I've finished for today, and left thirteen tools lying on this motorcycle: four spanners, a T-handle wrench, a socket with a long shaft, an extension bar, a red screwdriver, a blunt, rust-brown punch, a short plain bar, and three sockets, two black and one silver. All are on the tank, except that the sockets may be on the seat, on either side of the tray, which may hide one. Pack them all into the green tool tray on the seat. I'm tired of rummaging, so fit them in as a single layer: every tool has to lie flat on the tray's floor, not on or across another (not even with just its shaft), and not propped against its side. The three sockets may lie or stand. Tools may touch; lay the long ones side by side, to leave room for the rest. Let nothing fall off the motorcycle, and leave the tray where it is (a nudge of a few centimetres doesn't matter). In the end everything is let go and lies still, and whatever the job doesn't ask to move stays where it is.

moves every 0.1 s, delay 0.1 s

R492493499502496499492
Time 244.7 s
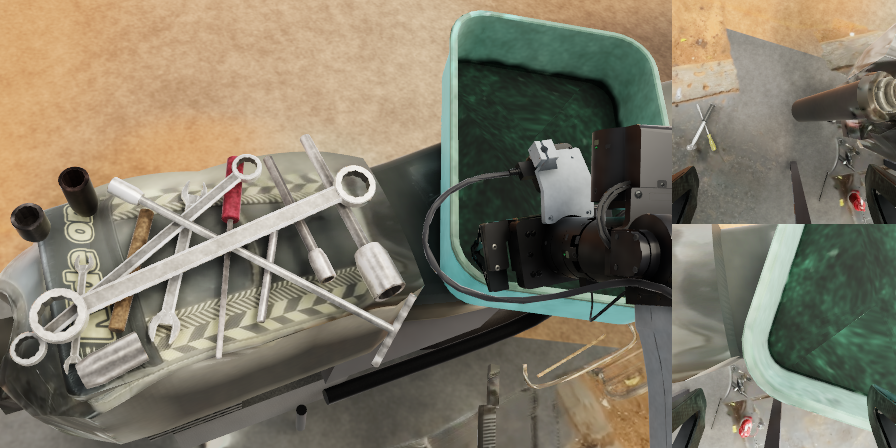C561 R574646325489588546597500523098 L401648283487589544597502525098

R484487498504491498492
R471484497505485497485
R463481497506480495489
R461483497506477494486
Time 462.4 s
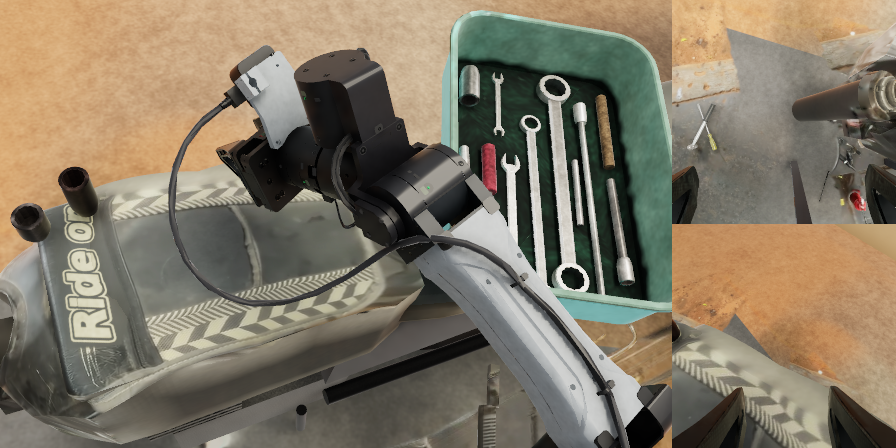C561 R496636346438557554566499575051 L401648283487589544597502524098

R458494483501495502500
R459495482501495502500
R460496483500496502500
R462496484500497502500
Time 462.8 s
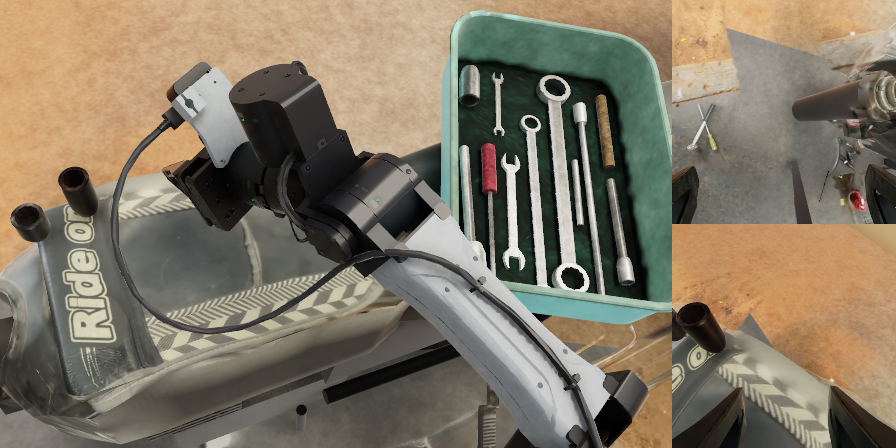C561 R483636340434557549559499581051 L401648283487589544597502524098

R466496485500498502500
R473497487
R478497490500500502500
R482497492
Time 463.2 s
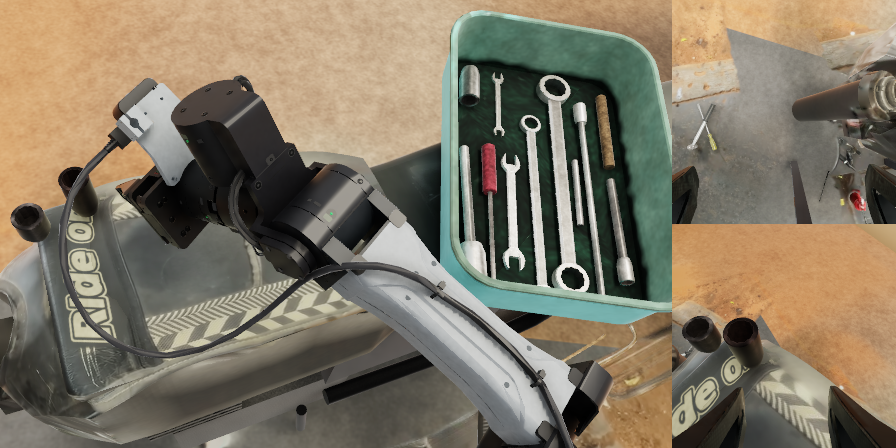C561 R473637335431556546555499584051 L401648283487589544597502524098

R484497493
R485496493
R486496494
R486495495500501502500
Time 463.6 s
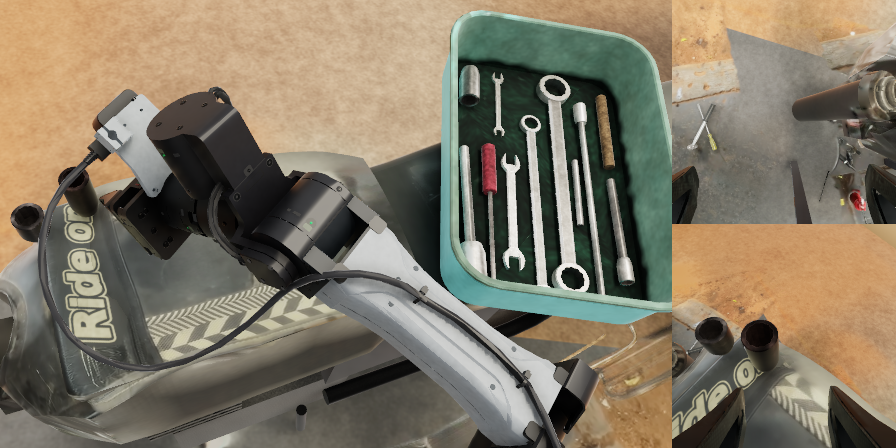C561 R469638333431557545554499584051 L401648283487589544597502524098

R486494496
R486495495
R489497494
R492497495
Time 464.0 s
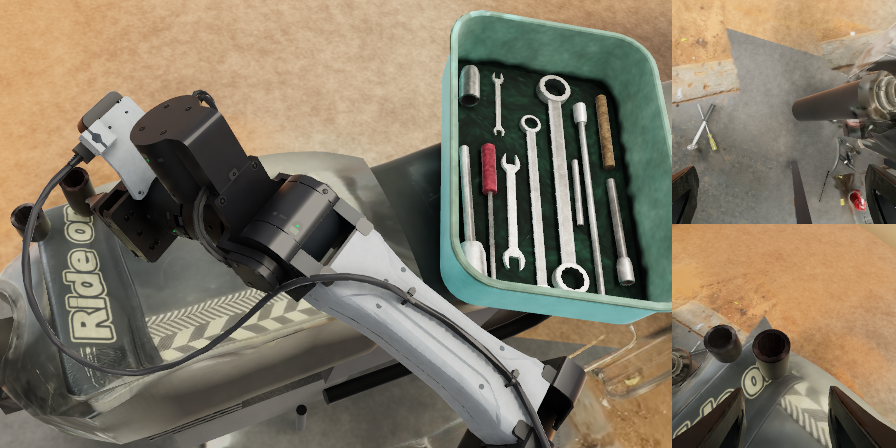C561 R466638332431556545554499584051 L401648283487589544597502524098

R495496497
R495496498
R495496498
R495496497
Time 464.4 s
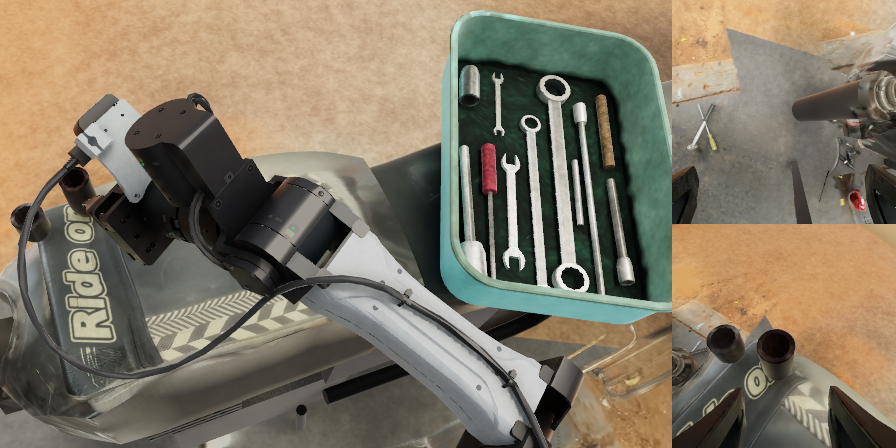C561 R466638331431556545554499584051 L401648283487589544597502524098

R496497497
R498498498
hold
hold
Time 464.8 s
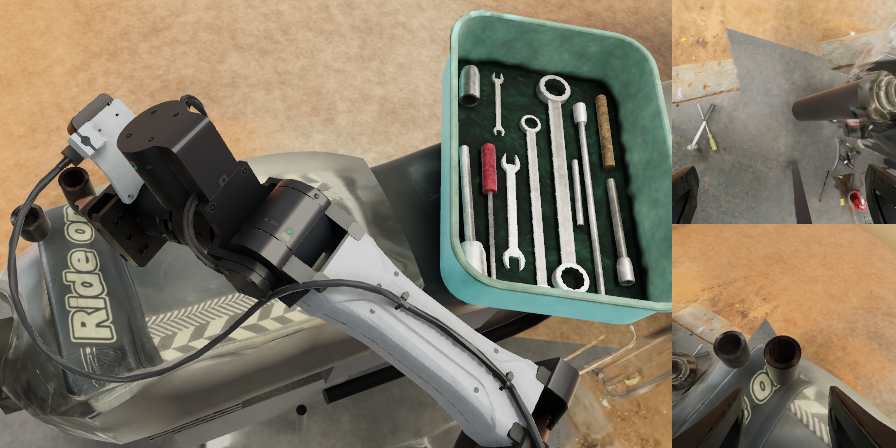C561 R465637331430555546555500584051 L401648283487589544597502524098

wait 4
R494508503
R489516507
R484523510
R485528510
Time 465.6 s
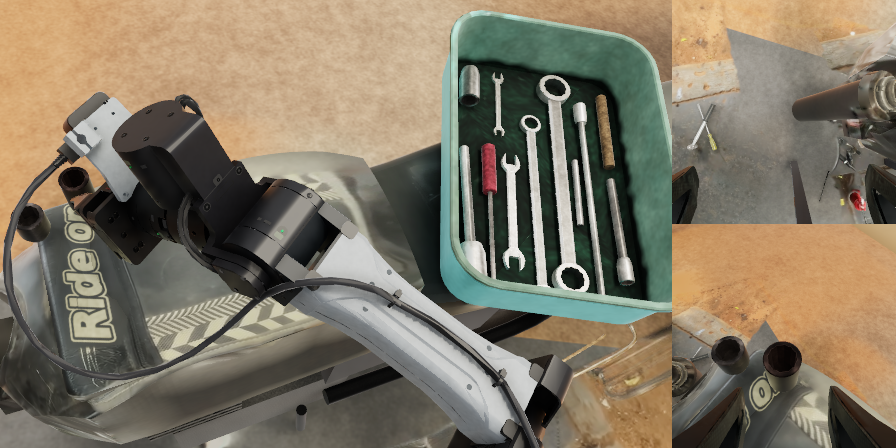C561 R463638332430554546555500583051 L401648283487589544597502524098

R488528508
R491526506
R493523505
R494521504
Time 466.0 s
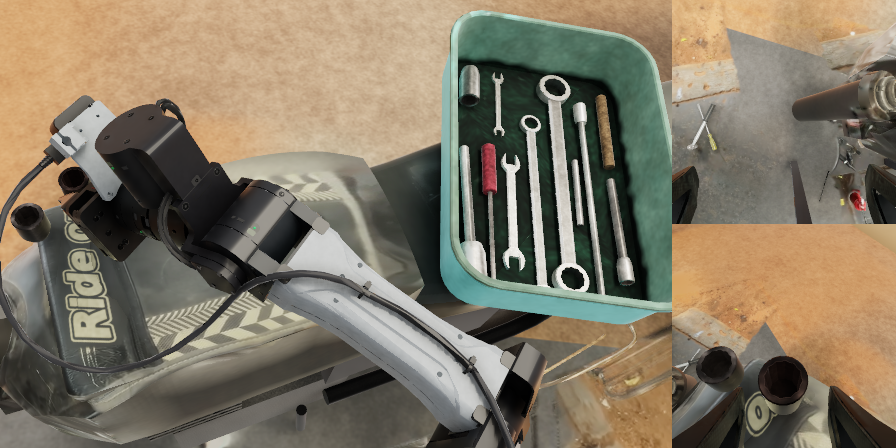C561 R458643335430554546555500583051 L401648283487589544597502524098

R494521504
R496519503
R496519503
R496518503
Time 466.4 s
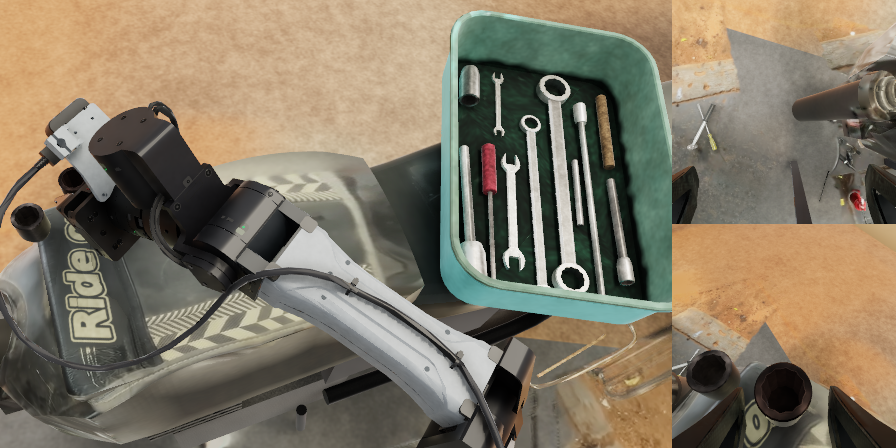C561 R457645336430554546555500583051 L401648283487589544597502524098

R495519503
R496519503
R498517502
R499514501
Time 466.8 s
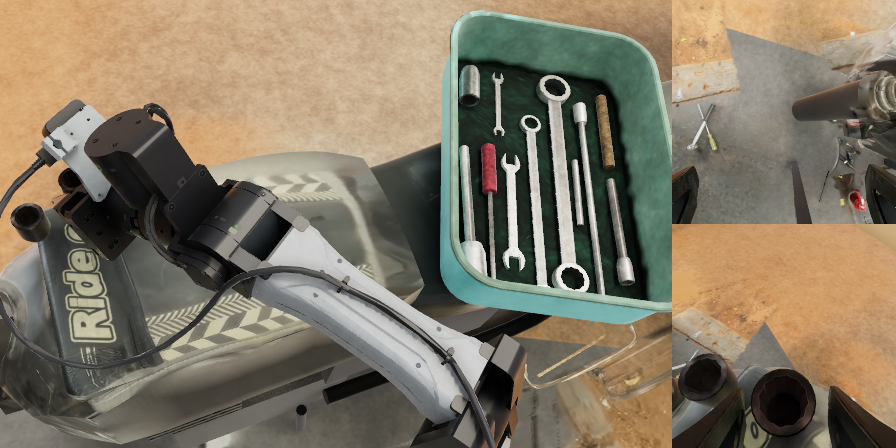C561 R455647336430554546555500583051 L401648283487589544597502524098

R500512500
R500512500
R500512500
R500508500
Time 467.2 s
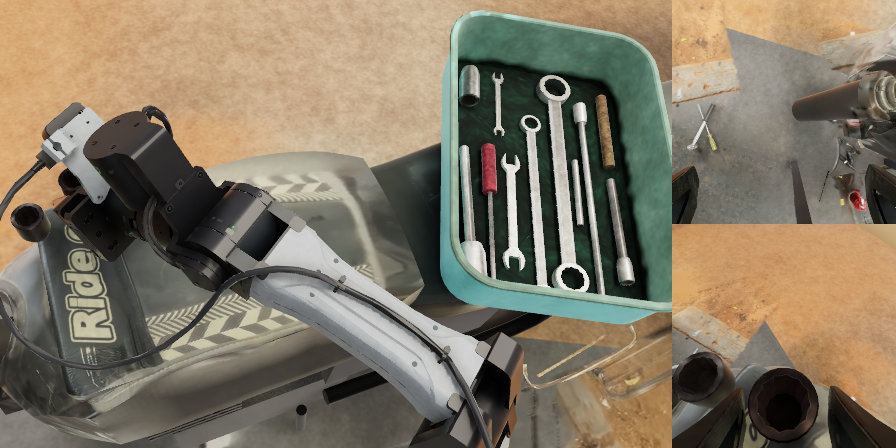C561 R455649337430555546555500583051 L401648283487589544597502524098

R500504500
R500503500
hold
hold
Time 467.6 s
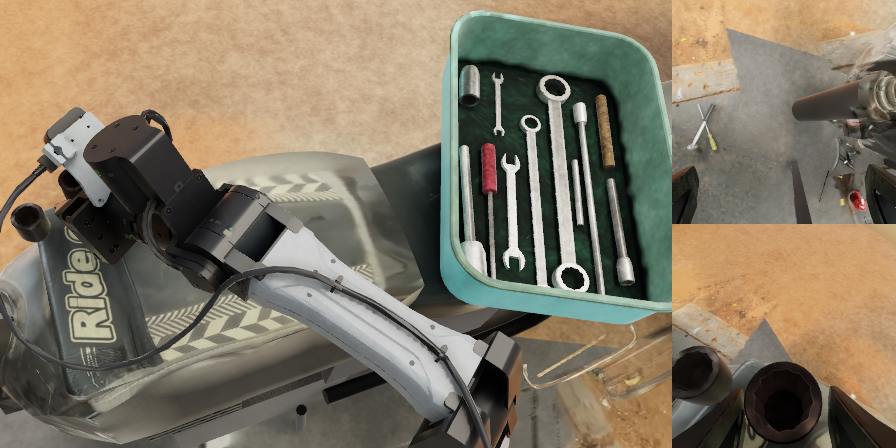C561 R455651337431556546555500583051 L401648283487589544597502524098

hold
hold
R500499500501499501460
R500499500501499501460
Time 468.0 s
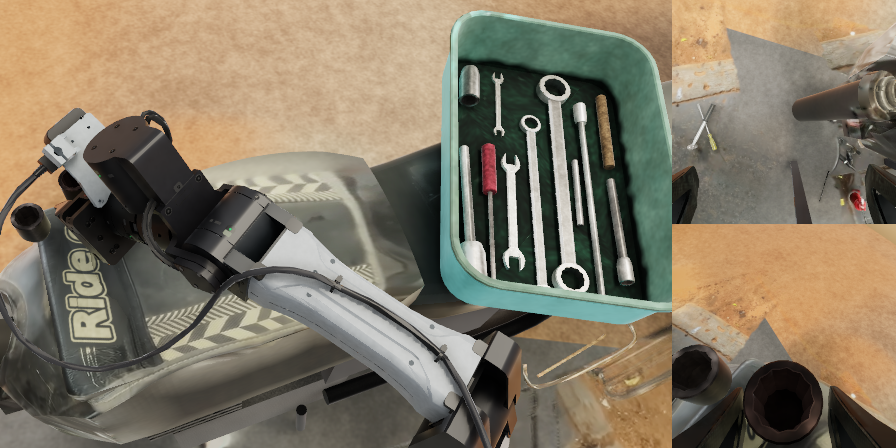C561 R455651337431556546555500584041 L401648283487589544597502524098

R501499499500499500470
R503499499500499499472
R502498499500500499472
R502498499500500499472
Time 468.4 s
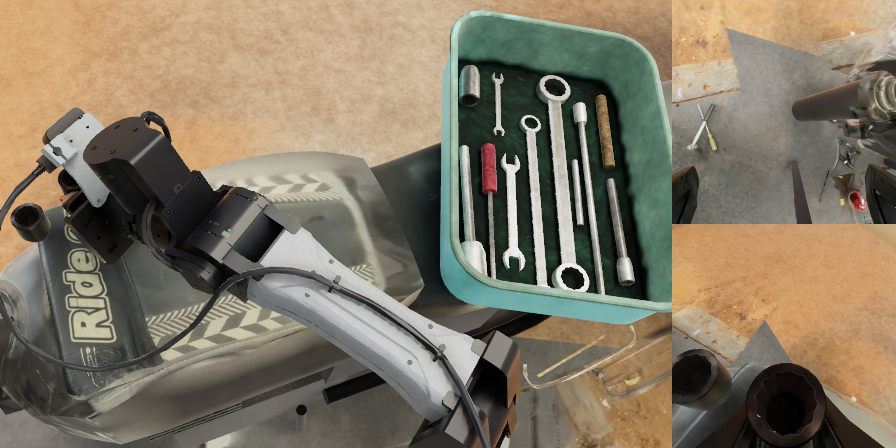C561 R455651337430555546555500584030 L401648283487589544597502524098

R502493499
R502488499
R501478500
R498470503
R500459508503500505490
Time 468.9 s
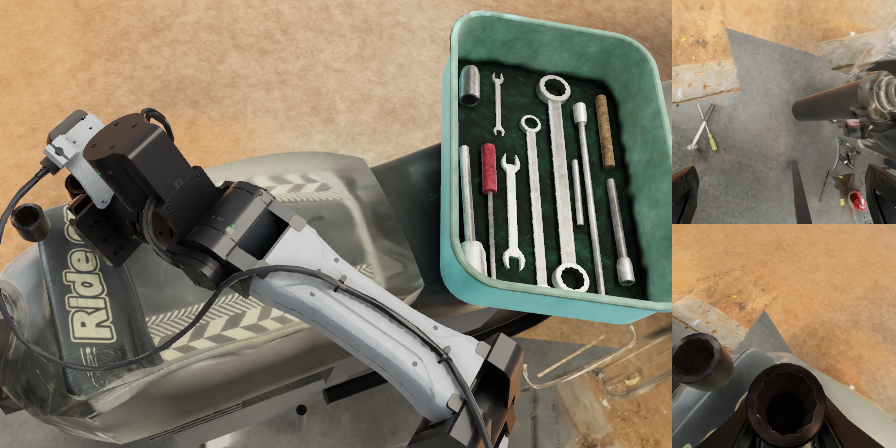C561 R457650335433560544555500584030 L401648283487589544597502524098

R505452511505500506490
R505459509505499506490
R502470509505499506490
R500482509504500505490
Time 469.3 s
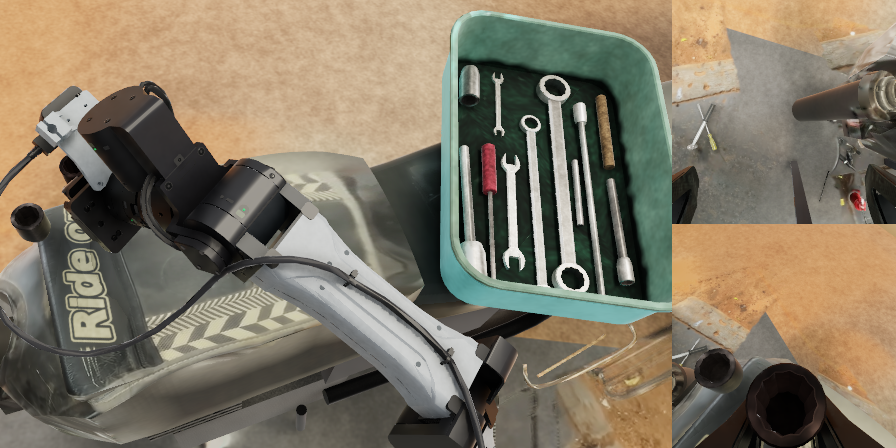C561 R458641335432559544554499584030 L401648283487589544597502524098

R499489507503500504490
R498489507502500504490
R498489506502500504490
R499489506502500503490
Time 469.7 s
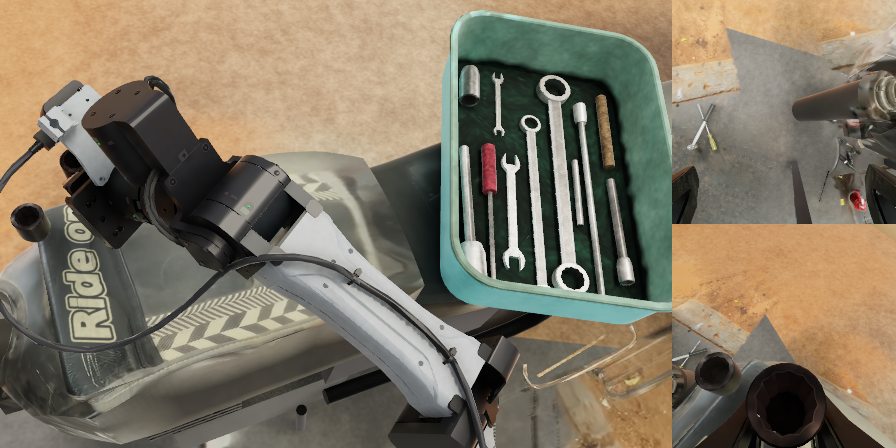C561 R458641336432558544554500584030 L401648283487589544597502524098

R500490504502500503490
R499491502502500502490
R500495500
R500496500
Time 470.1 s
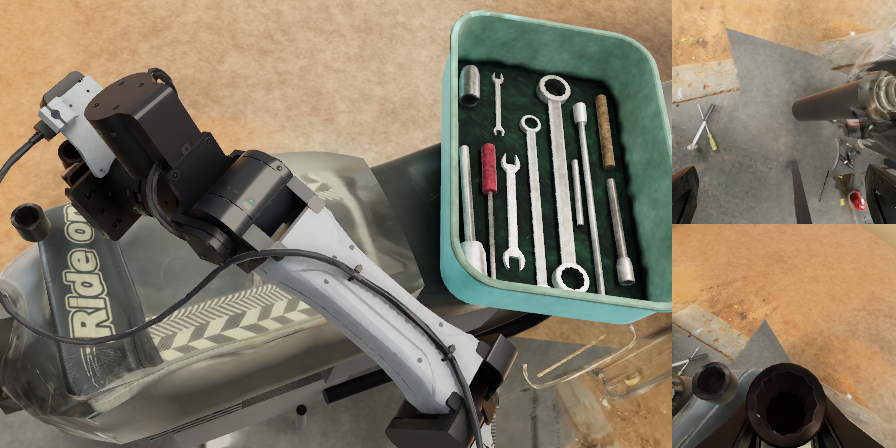C561 R458639337430556545554500584030 L401648283487589544597502524098

hold
hold
hold
R500503500
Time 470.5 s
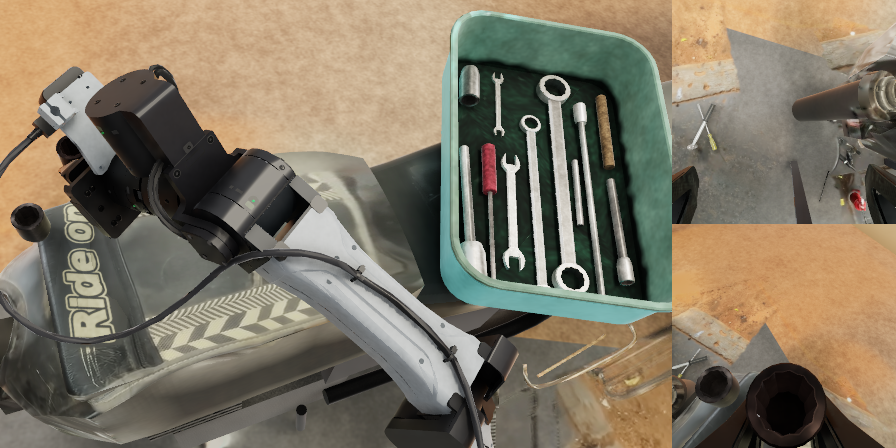C561 R457637337430555545554499584030 L401648283487589544597502524098

R500503500
R500502500
hold
hold
hold
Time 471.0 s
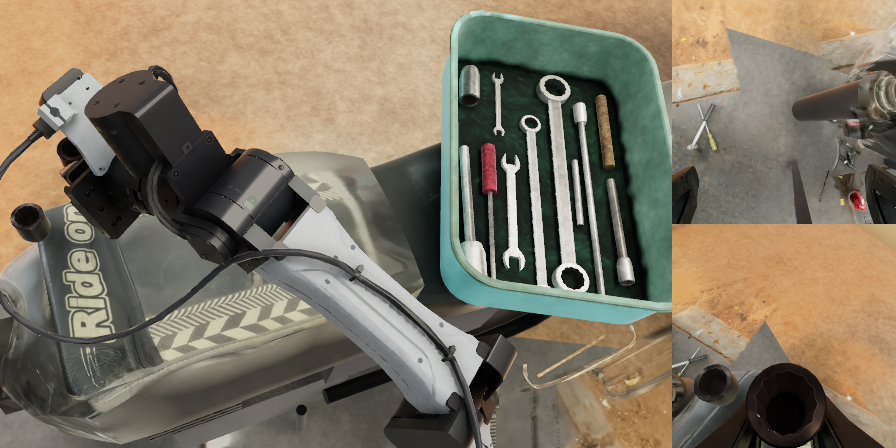C561 R458638337430556545554499584030 L401648283487589544597502524098

hold
R512501505
R523501510500501500490
R537502515500502500490
R546491514501503502490
R545480509503502504490
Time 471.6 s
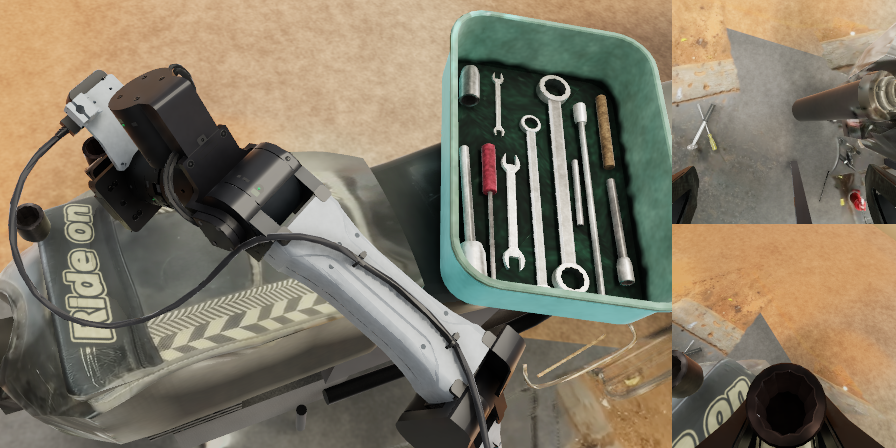C561 R463645344434559545556500583030 L401648283487589544597502524098

R543476506503501504490
R542481505503500504490
R540488506502500503490
R541492507501500502490
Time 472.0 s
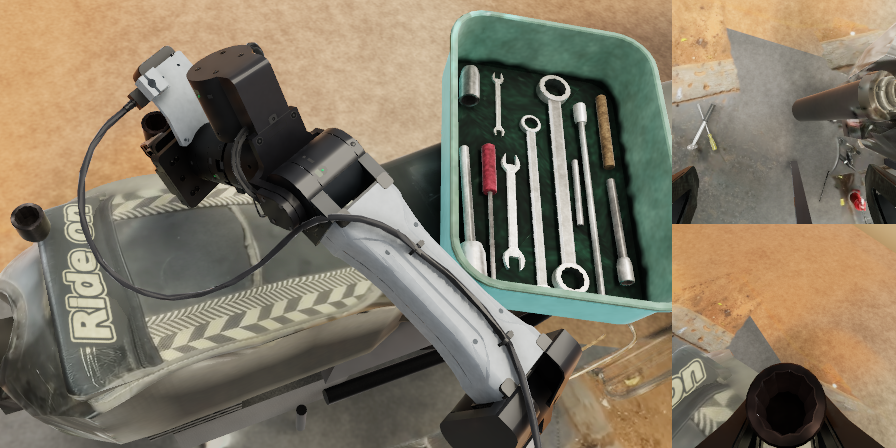C561 R477642350434557549560500580030 L401648283487589544597502524098

R541491507501501502490
R539490506502500502490
R540489506503501503490
R540489506503501503490
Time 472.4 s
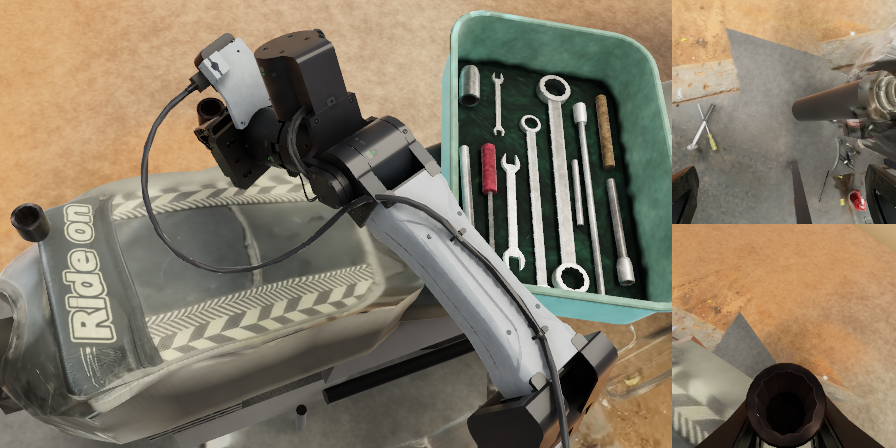C561 R490643357437558551563500578030 L401648283487589544597502524098

R539489505502501502490
R539490506502501502490
R539492505502500502490
R538493504502500502490
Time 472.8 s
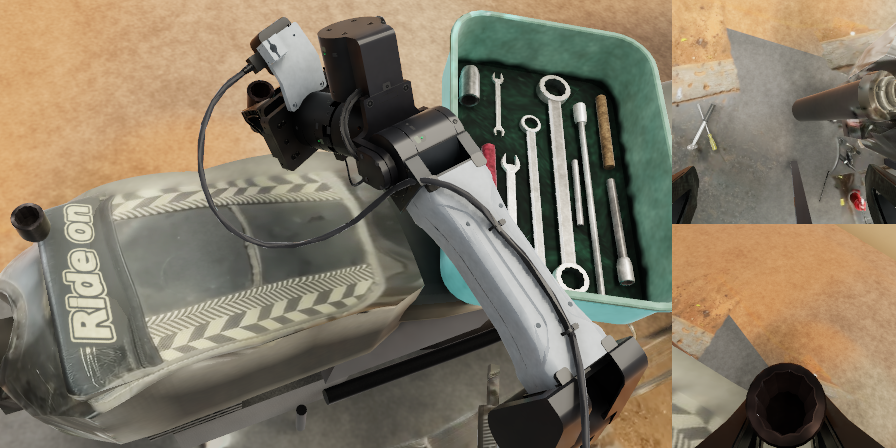C561 R503643364439557555567500575030 L401648283487589544597502524098

R538493504502501502490
R537492504502501502490
R536491504502500502490
R536491504502500502490
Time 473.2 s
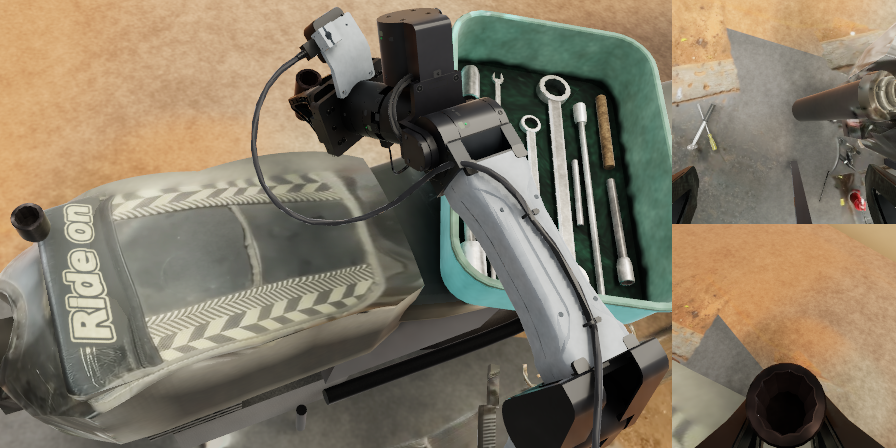C561 R516644370441557557570500571030 L401648283487589544597502524098

R537492504502501502490
R534494504
R535495505501501502490
R534496506501501501490
